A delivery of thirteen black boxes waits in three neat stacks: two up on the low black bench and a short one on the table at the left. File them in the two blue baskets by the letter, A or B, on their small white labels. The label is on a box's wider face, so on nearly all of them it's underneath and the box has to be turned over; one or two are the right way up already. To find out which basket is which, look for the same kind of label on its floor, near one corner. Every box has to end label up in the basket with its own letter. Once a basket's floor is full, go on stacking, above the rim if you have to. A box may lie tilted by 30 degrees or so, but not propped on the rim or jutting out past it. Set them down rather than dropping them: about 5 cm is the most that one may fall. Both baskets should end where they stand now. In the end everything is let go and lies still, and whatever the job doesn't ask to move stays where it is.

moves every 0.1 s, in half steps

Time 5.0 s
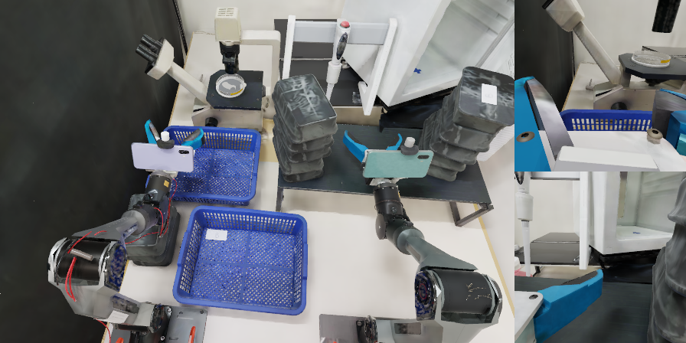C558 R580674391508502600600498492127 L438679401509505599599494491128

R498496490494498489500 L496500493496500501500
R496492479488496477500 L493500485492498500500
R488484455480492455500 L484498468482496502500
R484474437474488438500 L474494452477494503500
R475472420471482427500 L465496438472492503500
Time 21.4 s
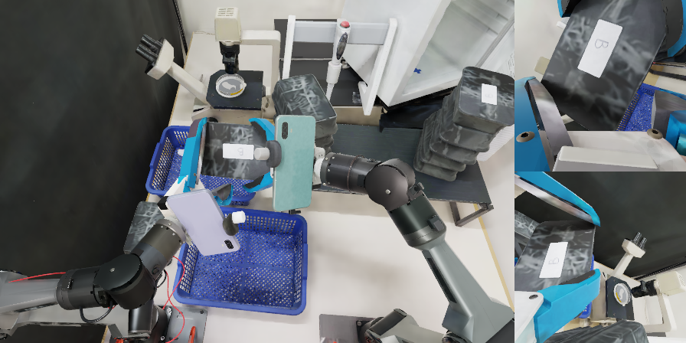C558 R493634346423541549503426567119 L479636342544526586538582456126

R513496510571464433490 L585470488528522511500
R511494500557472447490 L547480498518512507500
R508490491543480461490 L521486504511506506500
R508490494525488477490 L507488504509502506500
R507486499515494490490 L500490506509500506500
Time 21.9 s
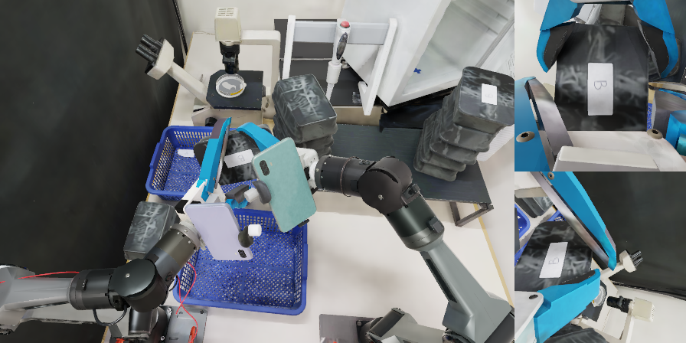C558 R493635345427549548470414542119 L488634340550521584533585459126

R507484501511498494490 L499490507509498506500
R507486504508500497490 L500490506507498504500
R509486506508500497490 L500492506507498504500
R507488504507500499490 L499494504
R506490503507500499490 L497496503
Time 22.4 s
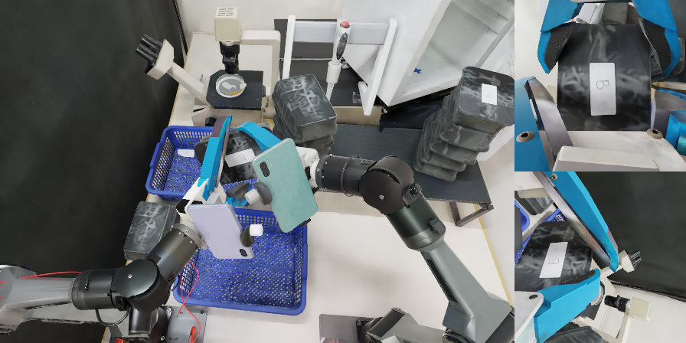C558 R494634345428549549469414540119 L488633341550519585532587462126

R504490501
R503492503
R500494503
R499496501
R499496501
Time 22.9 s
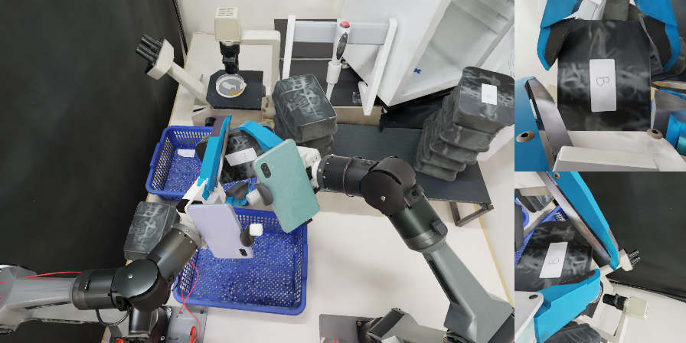C558 R495633345428549550468413538119 L488633341549519585532587462126

R499496501
hold
hold
hold
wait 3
R497494494499498501490
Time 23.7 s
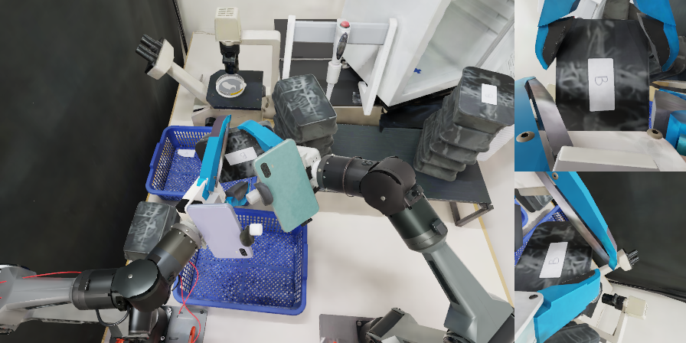C558 R495633346428548550468413538119 L488633341549519585532587462126

R496490490
R494488480496498501490
R493492473494498500490
R495498470493498499490
R500504475493498499490
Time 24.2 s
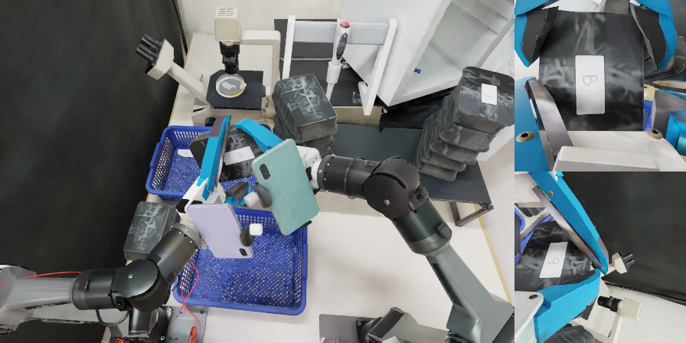C558 R493629342427546550469412537119 L488633341549519585532587462126

R501504479494500497490
R501504479494500497490
R501504479494500497490
R503506480
R504508484
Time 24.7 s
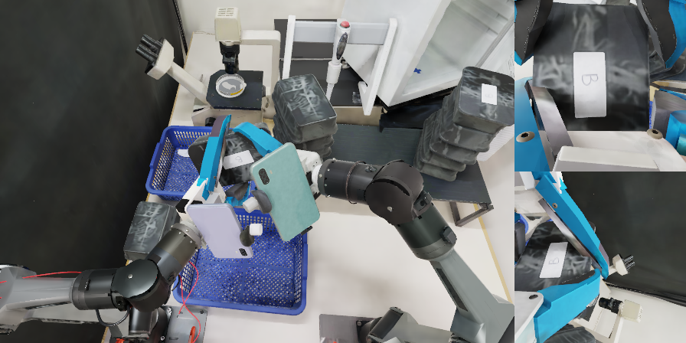C558 R493628339427547549469413537119 L488633341549519585532587462126

R503508489
R503506491
R501508493
R501508493
R503506494
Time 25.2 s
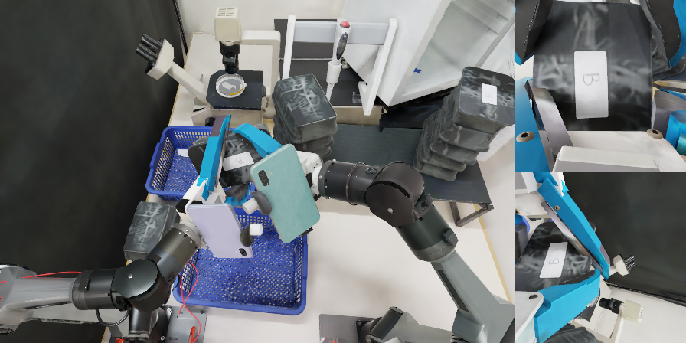C558 R493628339427548549469413538119 L488633341549519585532587462126

R501506496
R503506497
R501504499
hold
hold
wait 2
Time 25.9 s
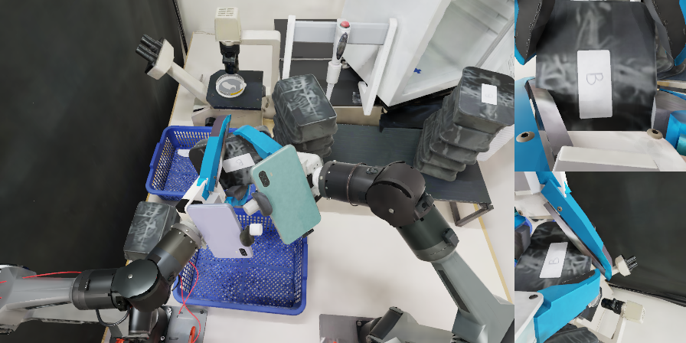C558 R493628338427549548468414539119 L488633341549519585532587462126

L500500500500500500475
L500500500500500500475
L500502500500500500484
L501502499500500500484
L501502499500500500484
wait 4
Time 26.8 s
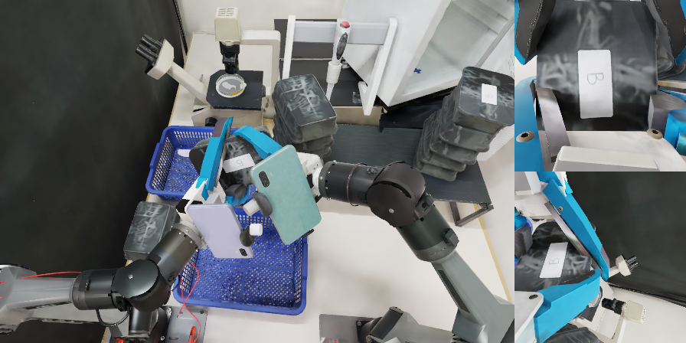C558 R493629338427549548468414539119 L488633341549519585532587462119

R499500501500500500514
R499500501500500500508
R499500501500500500506
L500494500
L500492500
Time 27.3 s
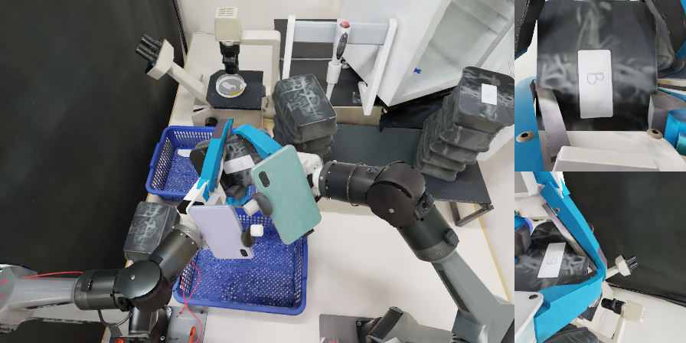C558 R493628338427549548468414539126 L488634341548519585531587463119

L500492500
R498498490 L500492500
R501494479 L500492500
R525488466492508506500 L503506491490500493490
R550484457485516510500 L505522483482498490490
R580496464472530520500 L515572476457488481490
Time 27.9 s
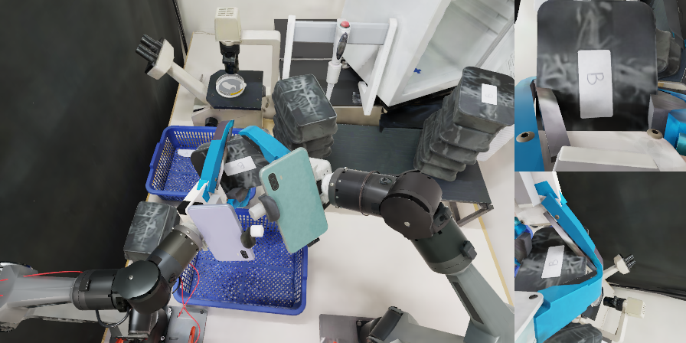C558 R496624332426546550476413544126 L488635339549522584534584458119

R596516474462538524500 L521616473436480471490
R599534488456544530500 L525648466423470464490
R595542492455546532500 L528658460419464463490
R592544495456548533500 L525660457420454464490
R592542498459550533500 L522658455422448468490
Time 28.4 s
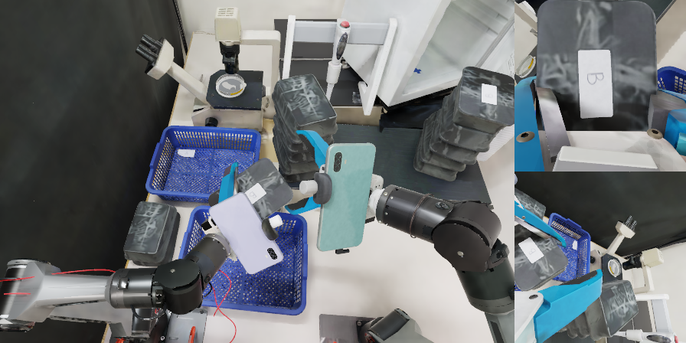C558 R517625331434542562515426566126 L495665332539554575561545435119

R592546503461552532500 L521658447425440471490
R591550508461554532500 L518652442428436474490
R576552508461554537500 L519648435429430475490
R561554506459552544500 L519644429429426478490
R540550505460548553500 L525642426438424484490
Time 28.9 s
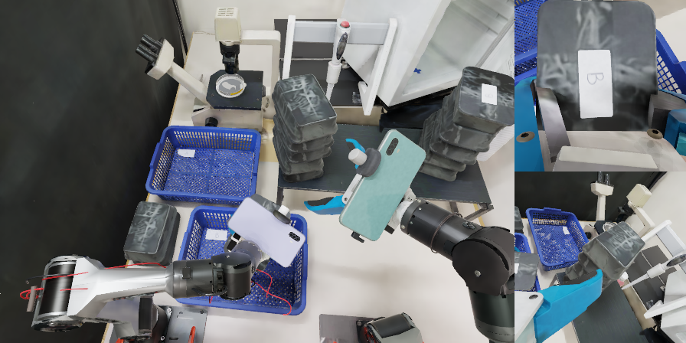C558 R534633332450544575557452567126 L499695320519581555591506459119

R526542508461546557500 L530642423446424489490
R511536506464540560500 L528630443465444496490
R506532506468536558500 L522614463482464499490
R499526504474526547500 L514578480493480499490
R496522504479518536500 L507554487496488499490
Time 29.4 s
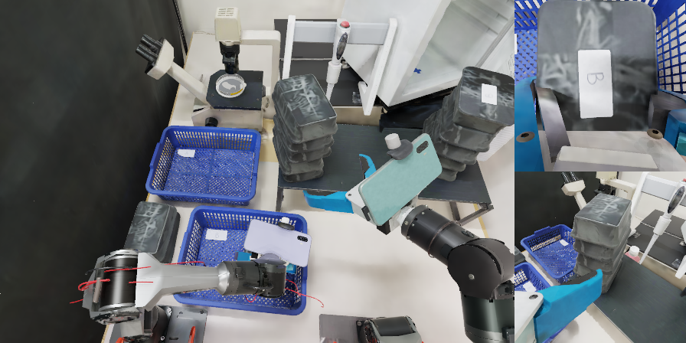C558 R536638333454542578584491554126 L504718311506590543599500487119

R497516503487510521500 L500528492497494500490
R497514500492506511500 L496514496
R499512499494502506500 L493508496
R500512500494502503500 L493506496
R500516500 L493506496
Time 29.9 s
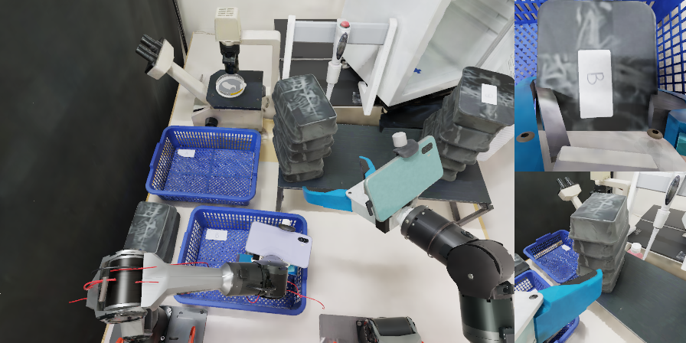C558 R536638334454541579586498551126 L505720311506590543599499488119

R499516499 L493508496
R501514499 L493506496
R501510499 L494506497
R500508497 L497504497
R500506497
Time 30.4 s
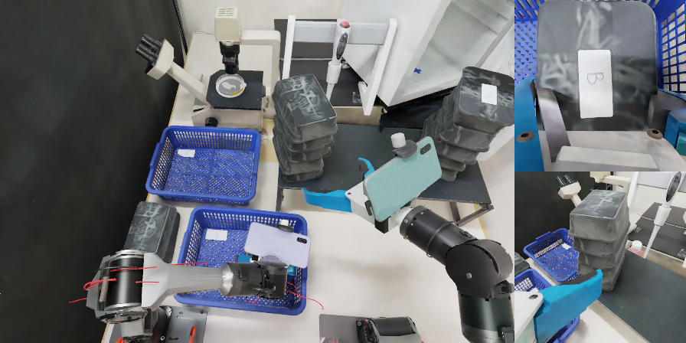C558 R536639334454541578586499551126 L504721311505590543599500489118

R499504499
hold
L500500497500500500514
L500500497500500500510
L500500497500500500507
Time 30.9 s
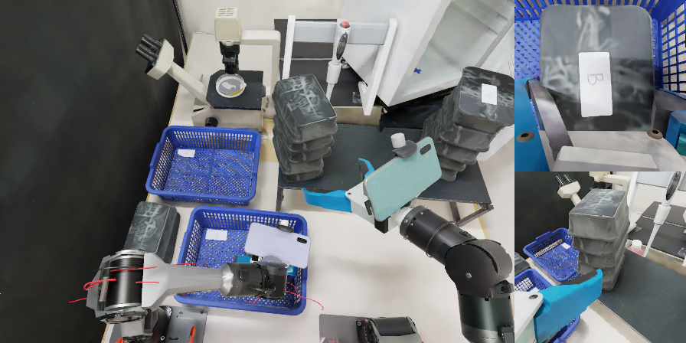C558 R536639334454542578586500551126 L504721311505590543599500489126

hold
hold
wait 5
R493502493497496497500 L497488503
R486504486494490492500 L497474503
R477508466493482485500 L471442522489494492500
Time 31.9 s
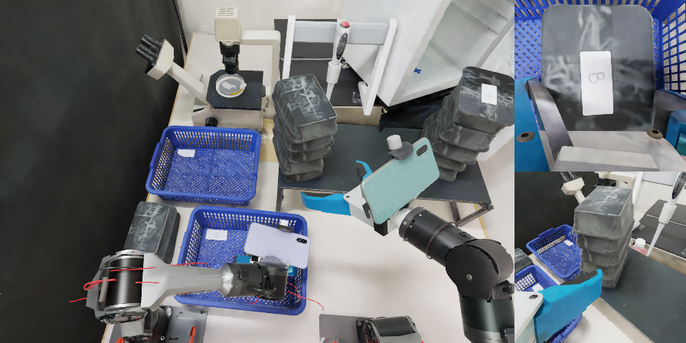C558 R535640332453543577585499553126 L504721311505590543599500489126

R471510452496476479500 L448412539477486483500
R446528452487472485500 L430402554471480475500
R423540461479470493500 L421406557471480469500
R401550473470472502500 L424406557481484462500
R387554478466472506500 L428398559493488459500
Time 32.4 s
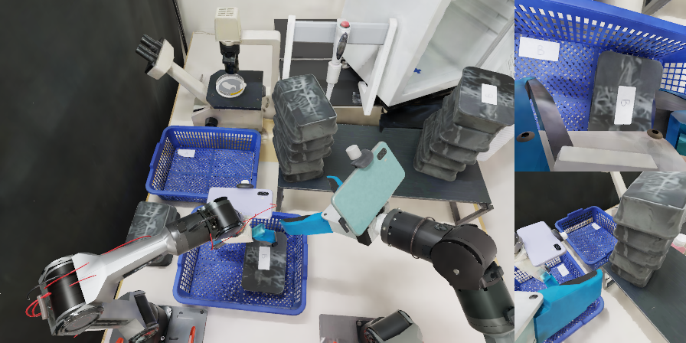C558 R520647321441557557570501572126 L489701322518594528598479507126

R378550481469478509500 L421388560515502467500
R371544486470480513500 L414380562535512478500
R370534490475486517500 L390394555547518498500
R375536493476490516500 L369412551550518512500
R400528494480494514500 L350450538540510522500
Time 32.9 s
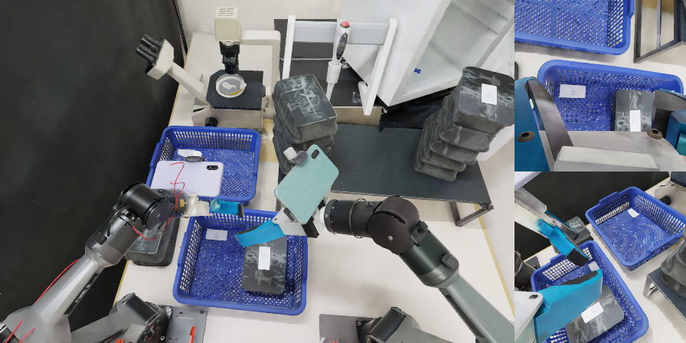C558 R496658318431563536559520578126 L467681334528583548595471495126

R422522497485498513500 L340476526531502528500
R453512499492500509500 L343494511521496527500
R475504503496502507500 L349500500516492527500
R486500503 L354498494512490528500
R490502504 L357498489509488531500
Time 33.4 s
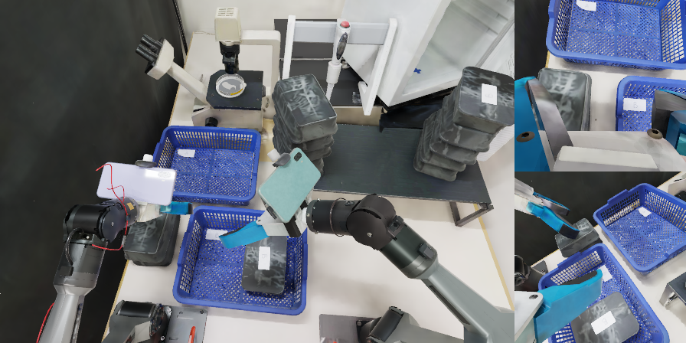C558 R489660317429562533558525578126 L437680336512580559599488497126

R492502503 L383494488506492528500
R492502503 L409490490504494524500
R493500501 L450490493503498514500
R496500501 L477492497501500507500
L493494499
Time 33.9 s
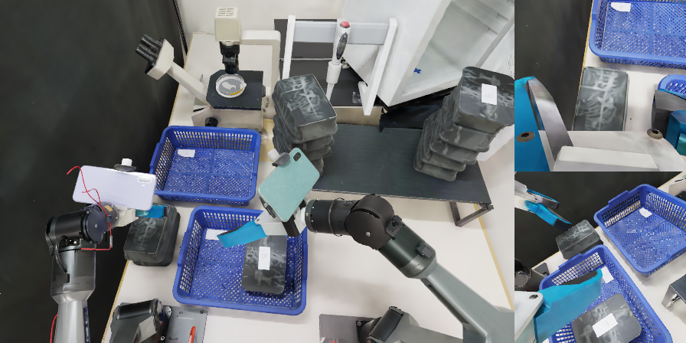C558 R488660318428561533558526577126 L420680334498580560600501503126

L497492500
L497492500
L497492500
L499492501
L499492501
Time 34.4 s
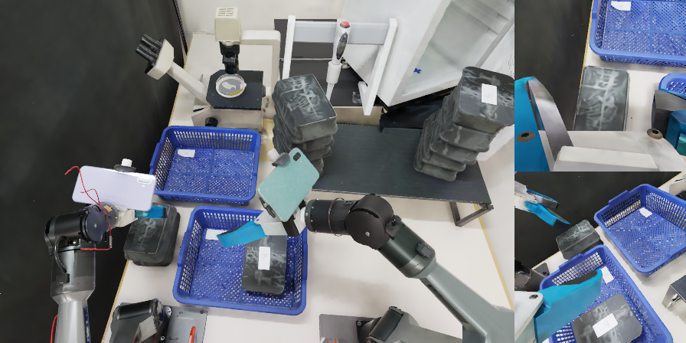C558 R488660318428561533558526577126 L420680334498580560600501502126

L499492501
L499494501
hold
hold
hold
L501534496492506500500
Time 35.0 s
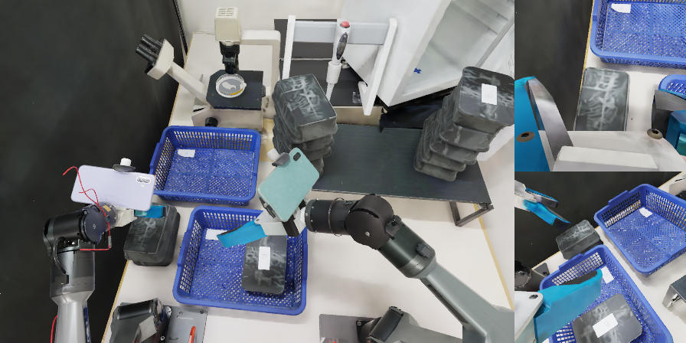C558 R488660318428561533558526577126 L420679334498580560600502502126

L503566491483512500500
L506596489476518499500
L504610490473518499500
L504610493476516499500
L503606494479514499500
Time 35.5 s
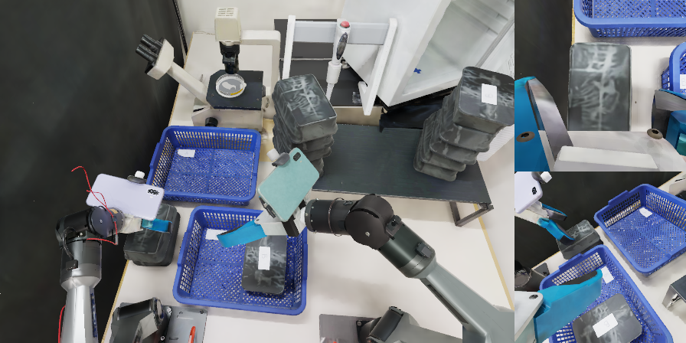C558 R488660318428561533558526577126 L421694331503587549600501492126

L501592499487510499500
L500582500490506499500
L499562501494504500500
L499548501
L499530501
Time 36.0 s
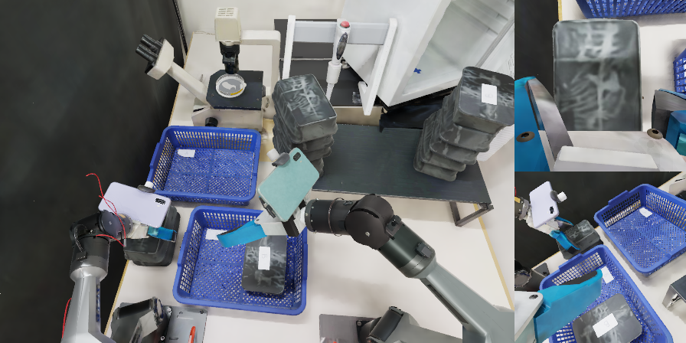C558 R488660318428561533558526577126 L421709331506590543599500486126

L500520500
L500514500
L500514497
L500514497
L501514496
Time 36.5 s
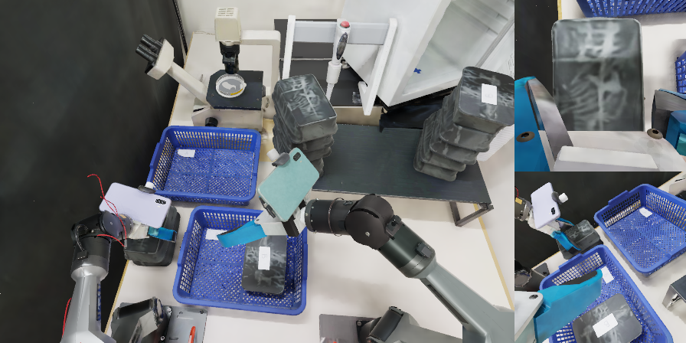C558 R488660318428561533558526577126 L421710331506590543599500486126

L500510497
L501506499
hold
hold
hold
hold
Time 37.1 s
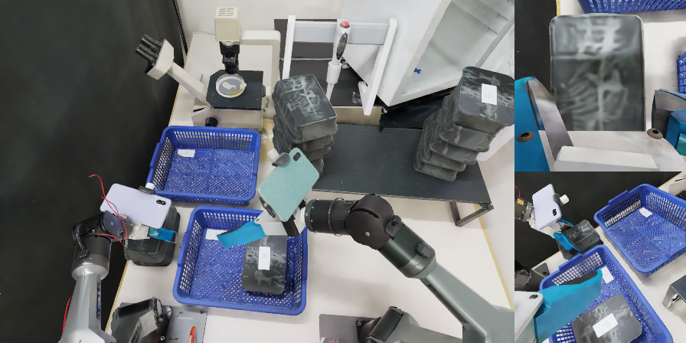C558 R488660318428561533558526577126 L421711331506590543599500486126

L500500500500500500460
L500500500500500500460
L499500499500500500467
L499500499500500500485
L500500500500500500486
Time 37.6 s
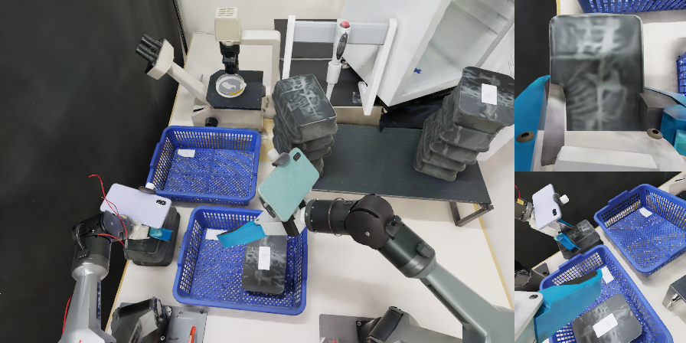C558 R488660318428561533558526577126 L421711331506590543599500486094

L500500500500500500486
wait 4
R501498504496504501500 L500488500
R503494508492508506500 L500474500
R504488516483516514500 L500440492501484499490
R506480523476522524500 L500408483504468499490
R509474531466530531500 L503398483511446491490
